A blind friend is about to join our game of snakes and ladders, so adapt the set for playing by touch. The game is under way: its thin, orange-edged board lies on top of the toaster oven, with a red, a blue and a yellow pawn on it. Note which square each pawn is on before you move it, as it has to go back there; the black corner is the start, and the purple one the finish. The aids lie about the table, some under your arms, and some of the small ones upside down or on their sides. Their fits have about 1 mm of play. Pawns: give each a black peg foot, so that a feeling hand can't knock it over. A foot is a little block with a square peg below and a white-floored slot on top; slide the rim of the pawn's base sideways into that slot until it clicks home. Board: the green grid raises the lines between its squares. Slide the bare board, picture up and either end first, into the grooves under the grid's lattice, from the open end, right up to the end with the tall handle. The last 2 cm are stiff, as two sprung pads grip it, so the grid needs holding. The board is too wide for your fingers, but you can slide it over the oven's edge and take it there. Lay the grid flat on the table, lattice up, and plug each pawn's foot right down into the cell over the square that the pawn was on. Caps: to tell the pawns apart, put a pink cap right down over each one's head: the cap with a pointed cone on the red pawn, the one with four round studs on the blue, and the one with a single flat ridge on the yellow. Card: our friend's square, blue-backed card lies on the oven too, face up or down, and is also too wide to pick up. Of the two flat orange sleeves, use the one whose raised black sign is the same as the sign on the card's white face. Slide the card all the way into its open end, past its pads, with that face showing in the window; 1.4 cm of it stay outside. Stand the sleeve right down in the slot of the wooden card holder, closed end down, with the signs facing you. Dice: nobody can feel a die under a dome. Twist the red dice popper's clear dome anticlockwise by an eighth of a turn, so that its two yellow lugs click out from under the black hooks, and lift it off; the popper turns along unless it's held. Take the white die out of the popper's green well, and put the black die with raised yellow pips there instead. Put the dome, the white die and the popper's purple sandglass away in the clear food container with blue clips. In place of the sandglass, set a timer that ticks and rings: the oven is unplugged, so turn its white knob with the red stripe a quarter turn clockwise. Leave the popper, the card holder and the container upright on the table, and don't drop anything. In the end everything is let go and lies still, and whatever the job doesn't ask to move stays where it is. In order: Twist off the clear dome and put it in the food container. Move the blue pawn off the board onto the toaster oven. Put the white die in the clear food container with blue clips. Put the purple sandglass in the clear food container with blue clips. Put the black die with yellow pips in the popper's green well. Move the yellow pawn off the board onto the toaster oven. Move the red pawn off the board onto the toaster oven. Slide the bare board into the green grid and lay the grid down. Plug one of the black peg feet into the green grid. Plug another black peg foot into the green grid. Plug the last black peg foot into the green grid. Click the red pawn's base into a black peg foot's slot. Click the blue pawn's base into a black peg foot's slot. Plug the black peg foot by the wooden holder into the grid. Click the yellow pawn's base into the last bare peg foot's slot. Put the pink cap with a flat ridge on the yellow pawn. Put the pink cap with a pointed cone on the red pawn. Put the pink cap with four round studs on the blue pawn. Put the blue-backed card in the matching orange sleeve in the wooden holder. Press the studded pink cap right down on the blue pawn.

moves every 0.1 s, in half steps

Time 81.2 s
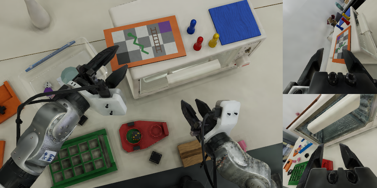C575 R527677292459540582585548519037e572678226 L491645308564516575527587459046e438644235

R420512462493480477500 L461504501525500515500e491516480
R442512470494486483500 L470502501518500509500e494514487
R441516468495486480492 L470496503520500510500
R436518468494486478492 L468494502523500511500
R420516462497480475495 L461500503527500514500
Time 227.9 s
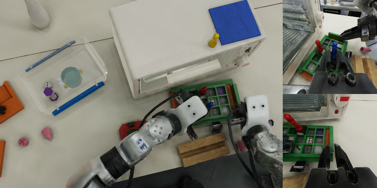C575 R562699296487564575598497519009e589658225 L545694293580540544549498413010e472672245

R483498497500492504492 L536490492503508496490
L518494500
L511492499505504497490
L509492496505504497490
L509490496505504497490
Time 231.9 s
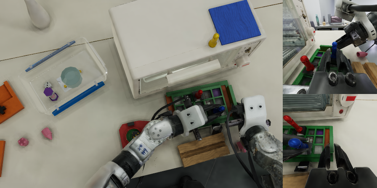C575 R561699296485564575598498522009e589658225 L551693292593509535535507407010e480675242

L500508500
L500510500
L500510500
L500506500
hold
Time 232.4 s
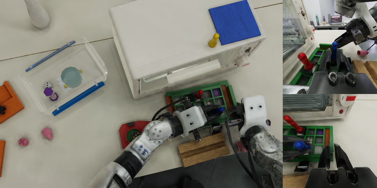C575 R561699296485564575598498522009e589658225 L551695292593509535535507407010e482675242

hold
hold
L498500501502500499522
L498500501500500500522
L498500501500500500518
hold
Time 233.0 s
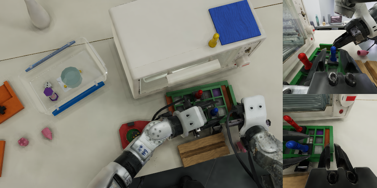C575 R561699296485564575598498522009e589658225 L551695292593509535535507406031e481675242

hold
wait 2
L489494496494498507500
L481490492488496512500
L481486487486498513500
L498484486489500505500
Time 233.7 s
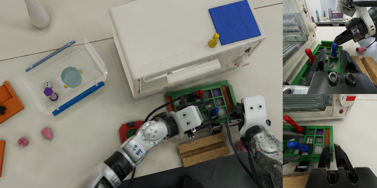C575 R561699296485564575598498522009e589658225 L547694291592518536536505407031e475676242

L496488491491500504500
L491488495491498504500
L488488494489498505500
L488484494489498505500
L488484497492498506500
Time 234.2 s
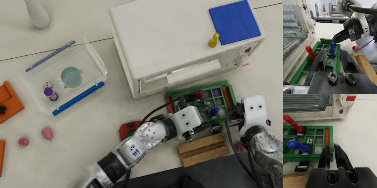C575 R561699296485564575598498522009e589658225 L545694289590525535536501407031e470675242

L490484498494498505500
L496486502
L499490503
L501490506
L501490506
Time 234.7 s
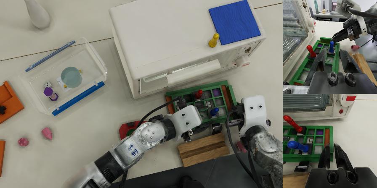C575 R561699296485564575598498522009e589658225 L544693288589529535536499407031e469674242

L500490504
L500492504
L501494502
hold
hold
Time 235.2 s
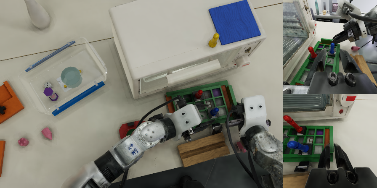C575 R561699296485564575598498522009e589658225 L544692289589528535537499407031e469674243

hold
R500500500500502500518
R500500500500500500518
R500500500501500502514
hold
hold
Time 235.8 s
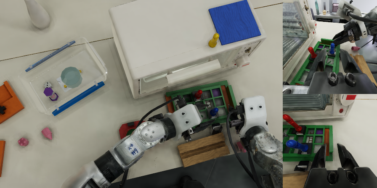C575 R561699295485565575598498522025e589657225 L544692289589528535537499407031e469674243

hold
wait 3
R501474497
R503450492
R512430483503494496500 L506460490502492499500
R522424481505490497500 L513420481504484498500
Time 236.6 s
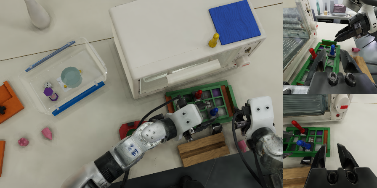C575 R564693292485566574597497522025e591652223 L545688289588527539540500408031e469673243

R523438487510480493500 L514400482503480501500
R516452497514474491500 L507408497502478504500
R515466499515472489500 L502422508499476507500
R517476499514472487500 L496428520497474508500
R517482499511472486500 L491430528494474507500
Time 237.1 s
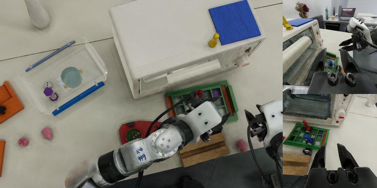C575 R567685290474562574591490540025e592645217 L547668290580527553555503416031e473668248

R515486499511472486500 L487436533494474507500
R513490498510472484500 L479440541492472506500e548468522
R512490497510472484500 L475446550490468507500e549464519
R512492497510474484500 L470452554487468506500
R510492498510474484505 L463466562487468506500
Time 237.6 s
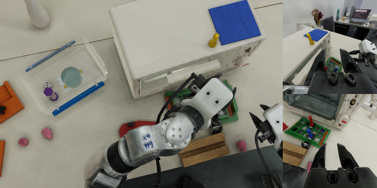C575 R569683289464560572579479557026e592643215 L544652298567531567570502429031e482660254

R507494497510472484505 L460476570486466504500
R509496496508476485500 L463484566488470503500
R507496497510476484500 L469498570490474502500
R507498497510474484500 L470512576493478503500
R506498495510474484500 L470518583497480504500
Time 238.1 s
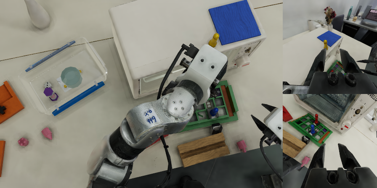C575 R569682288456559568564467569029e592643215 L539649312555537575582497442031e485652257

R506500493510470480500 L476516558501486506500
R501500493512466479500 L485512529501492506500
R501502493513464476500 L494506510502496504500
R501502493515462475500 L494502505
R500502491514462473500 L494500505
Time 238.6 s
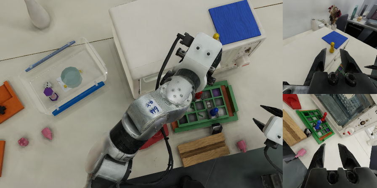C575 R569682286449560562538451579029e592644216 L537651317551537577584497446031e485650257

R498502492516464473500 L494502505
R496504491516464473506 L495502503
R497504493517464474506
R497504493517464474500
R496504491516466473500
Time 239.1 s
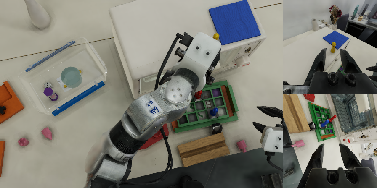C575 R568682285445562555505437577035e592644219 L537651317550537578584498446031e485650257

R493504490518466472500
R492504493518466472500
R492500497519466471500
R493500494519468471500
R493502494519468471500
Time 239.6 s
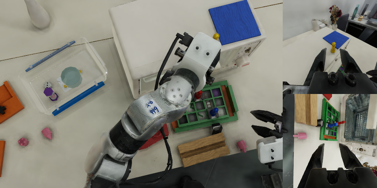C575 R566683283445568549472430566035e593644220 L537651317550537578584499446031e485650257

R489500496519468471500
R487500495519468471505
R487500495521468470505
R487500495520470468500
R487502495520470468500
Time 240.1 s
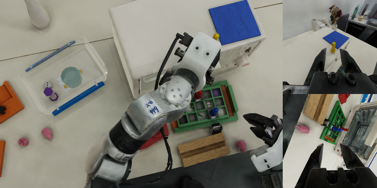C575 R564684281450573546443432546040e593644221 L537651317550537578584499446031e485650257

R485502496519470469500
R485502496519470469500
R484502494518472467500
R484502494517472465500
R484504494517472465500
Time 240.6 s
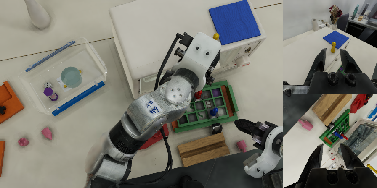C575 R560685279458579545420445523040e592645221 L537651317550537578584499446031e485650257

R485506496516472464500
R483506497516474464500
R482508495513474463500
R480512494511474462500
R480514494509474463500e499498525
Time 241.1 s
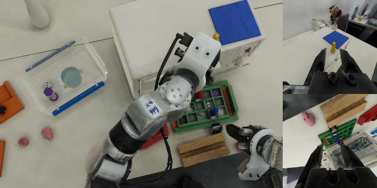C575 R556686279472584547405468499040e592644224 L537651317550537578584499446031e485650257

R479518492508476461500e497494532
R478522491505478460500
R481526492503484468500
R484526494499492478500
R490526494496496486500
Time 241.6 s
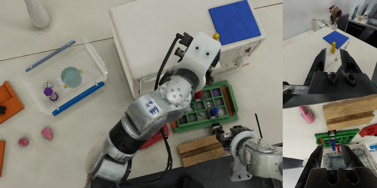C575 R551689278484586548402491484040e592642232 L537651317550537578584499446031e485650257

R492524493497496488500
R494524492497496488500
R493522494497496488500
R493522494497496488500
R498518492495500494500
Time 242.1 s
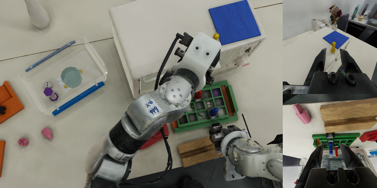C575 R548692278489587548402498481040e590643237 L537651317550537578584499446031e485650257

R502514490496500495500
R504508494
R501504497
hold
hold
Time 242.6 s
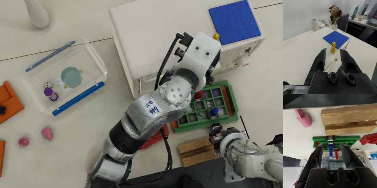C575 R549693278490588546402499481040e590644237 L537651317550537578584499446031e485650257

hold
hold
hold
R500512504493500499500 L506510508
R500522509486500498500 L511518515
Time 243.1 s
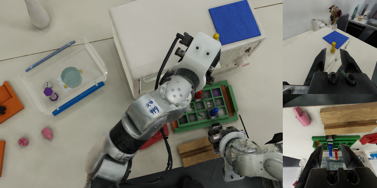C575 R548693279490588546402499480040e590644238 L537652318550538578584498446031e485650257

R503530505480500496500 L511522519
R507532497479500497500 L510518517
R506528495485500496500 L509512515
R503522496491500500500 L509506515
R501520497 L511502515
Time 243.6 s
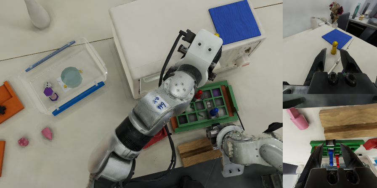C575 R549698280491592537402499480040e588648242 L539656321550538578585498447031e486649257

R501516502 L511502515
R501516502 L509504514
R500510500 L504502509
R501504502 L503498505
R500502500499500498460 L503494501504500503468
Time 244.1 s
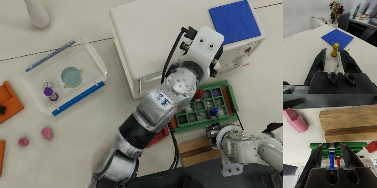C575 R549700280491592537402499480033e588650242 L540657323550538578585497447025e488648257

R499502498499500498460 L504494500502500504468
R497500499500500500474 L504494500504500503481
R499500498498500501475 L503496501501500502490
R499500498498500501475 L500498500503500501490
L500498500500500500490
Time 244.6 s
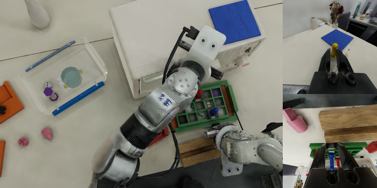C575 R549700280492592537402499480025e588650242 L540656323550538578585499447010e488647257

hold
hold
hold
hold
hold
R500490500
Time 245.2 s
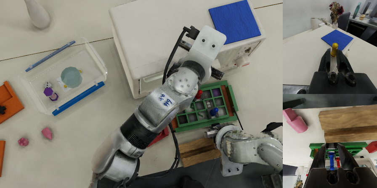C575 R549700280492593536402499480025e588649242 L540656323550538578585499447010e488647257

R501480497
R501468497
R499462494
R497456495499504507490
R496448495496508511490
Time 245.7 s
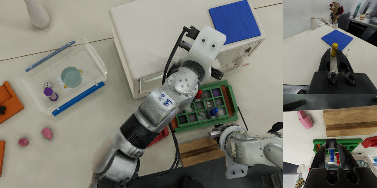C575 R550694278492593535402499481025e589644241 L540656323550538578585499447010e488647257

R493454499491516522490
R489464501486522531490
R491476504485528534490
R493476508485532534490
R493480508484532532490
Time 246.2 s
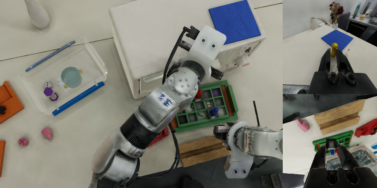C575 R548688277478594526403478499025e590637239 L540656323550538578585499447010e488647257

R494480510485534529490
R494482510485534529490
R494486507484534527490
R494486507484536527490
R493486508484536527490
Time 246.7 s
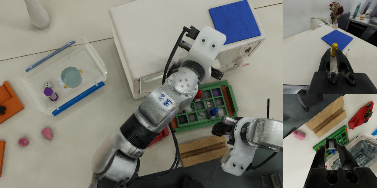C575 R547686277465592520412461527025e590637237 L540656323550538578585499447010e488647257

R494488507485538525490
R493488508484538523490
R494490505483538521490
R494490505483538521490
R494494505483540521490
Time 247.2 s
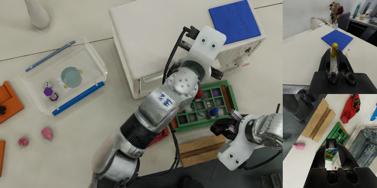C575 R546685278456588519431454555025e591639234 L540656323550538578585499447010e488647257

R491492504483540521490
R493494503483540519490
R493494503483540519490
R493494503484540517490
R493496503484540517490
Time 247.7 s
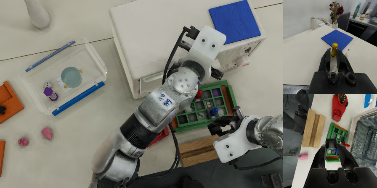C575 R545684278450584521457455578025e592641232 L540656323550538578585499447010e488647257

R493496503485542516490
R494498505485542516490
R493498503484542514490
R494498505484542514490
R493498503484544514490
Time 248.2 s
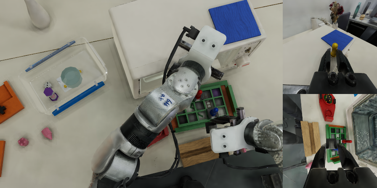C575 R543683279448581527488462592025e592643231 L540656323550538578585499447010e488647257

R494500505486544513490
R495502503486544513490
R495504503488544512490
R496506500486544513490
R496504502487544510490
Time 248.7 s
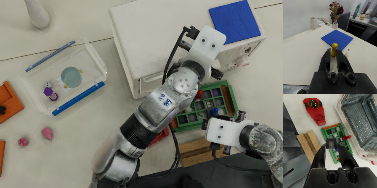C575 R541683280449578536522471593025e591647232 L540656323550538578585499447010e488647257

R498508501487544510490
R497510499487544510490
R496512497487544510490
R498512496488542508490
R499512498490542507490e484536512
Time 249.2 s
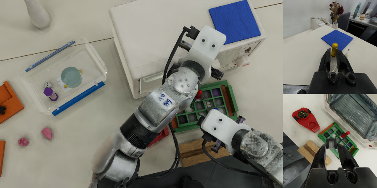C575 R538684281455576547553481583025e588656235 L540656323550538578585499447010e488647257

R501514497490542507490e486530509
R499514498492544511490
R495514498493544512490
R496514500494542512490e493518494
R493512503497542512490e497512493
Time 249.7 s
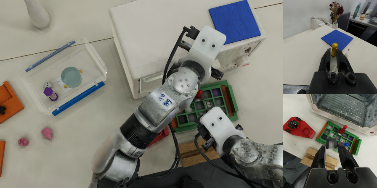C575 R538686282466575557578489562025e584663235 L540656323550538578585499447010e488647257

R491514504500544513490
R489514505502544514490
R489516505506542513490
R491518509510540511490
R493518512510532506490
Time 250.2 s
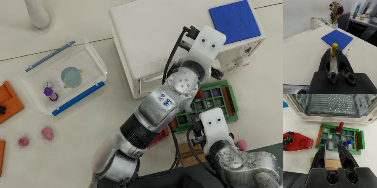C575 R535689284478570568594497533025e580671232 L540656323550538578585499447010e488647257

R494516512510522502490
R495516509508512498490
R495516509506510499490
R495516509504510500490
R493514508505510502490
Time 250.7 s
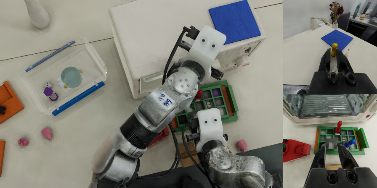C575 R535693286485566573598497522025e575676230 L540656323550538578585499447010e488647257

R494510505505508502490
R496506502
R497502499
R495502498
R494502496
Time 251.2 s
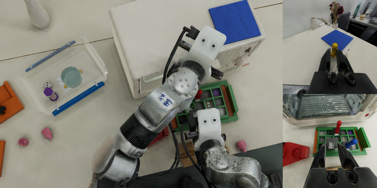C575 R534694287488565575598498518025e574677229 L540656323550538578585499447010e488647257

R494500496
R496498497
R496498497
hold
hold
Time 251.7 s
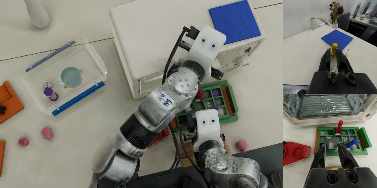C575 R534694287487565575598498519025e573677229 L540656323550538578585499447010e488647257

hold
hold
R502506499
R505510497
R504512498
R503510501
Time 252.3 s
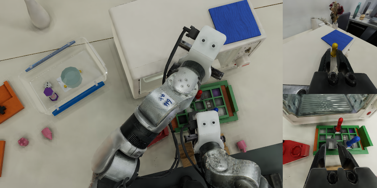C575 R534695286487565575598497519025e574677227 L540656323550538578585499447010e488647257

R501510502
R501510502
R501512502
R501514502
R500518500
